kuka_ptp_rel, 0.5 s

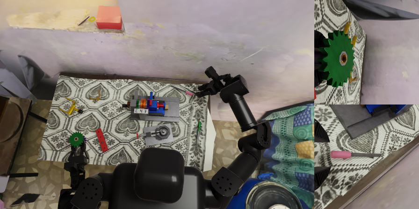R joints -63 -45 57 -77 -25 52 68, 552 -225 92, 6 56 -82, 85 -46 -25, 41. L joints -103 157 -159 -122 35 -33 8, 204 458 94, 95 23 -20, 23 -97 0, 22. Camera 68 15 1243, 32 1 -95, 6 -100 1

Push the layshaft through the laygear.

R: GRIP(40.2)
L: PTP_REL {A1 6.82, A2 -10.08, A3 11.75, A4 -17.66, A5 -10.09, A6 19.30, A7 5.05}
L: GRIP(0.0)
